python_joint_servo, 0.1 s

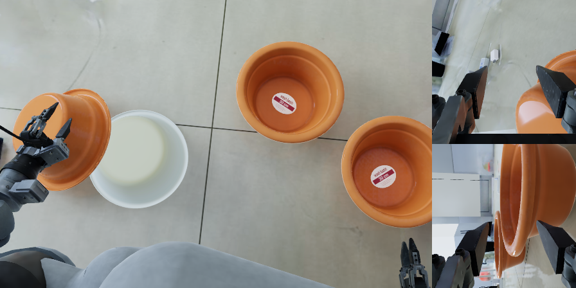R joints -95 68 46 58 83 -27 -61, 268 -417 141, 95 28 -15, -12 -13 -98, 51. L joints 141 -34 -50 -111 6 -4 -27, 293 458 288, 90 3 -43, -36 -49 -79, 50. Camera 114 31 1196, 23 7 -97, 30 -95 0
right.servo_j([-1.656, 1.183, 0.796, 1.007, 1.452, -0.475, -1.063])
right.gripper.move(0.051)
left.servo_j([2.457, -0.593, -0.865, -1.943, 0.096, -0.075, -0.470])
left.gripper.move(0.050)

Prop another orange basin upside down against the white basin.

right.servo_j([-1.626, 1.162, 0.747, 0.945, 1.500, -0.488, -1.085])
right.gripper.move(0.050)
left.gripper.move(0.051)
